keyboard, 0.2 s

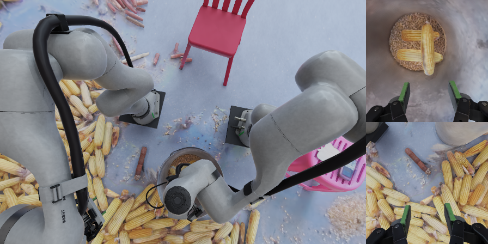R -317 685 -180, 14 97 22, 60 9 -80, 58. L -6 801 -119, 2 100 -4, -76 -1 -65, 66. Camera 1145, 0 98 20, 100 0 0

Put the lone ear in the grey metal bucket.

L> d22 r28 s16 e4 x1
